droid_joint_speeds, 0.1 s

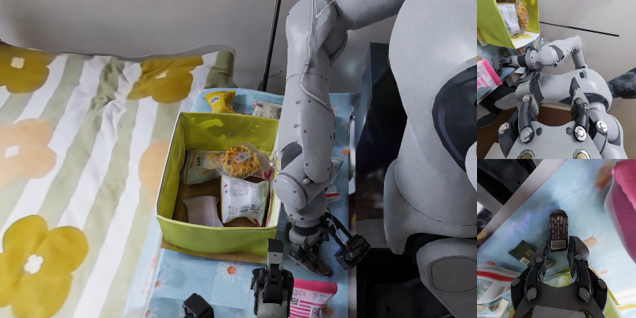R joints -20 -96 -22 -77 -50 -47 48, 198 128 18, -18 12 -98, 57 82 0, 37. L joints -26 1 54 -94 -79 -33 -78, 276 294 313, 6 -99 -15, 6 -15 99, 52. Camera 280 610 923, 10 -63 -77, -99 -15 0

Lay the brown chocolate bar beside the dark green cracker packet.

[0.00, -0.02, -0.02, 0.02, -0.01, -0.02, -0.01, 0.56, 0.00, 0.00, 0.00, 0.00, 0.00, 0.00, 0.00, 0.57]
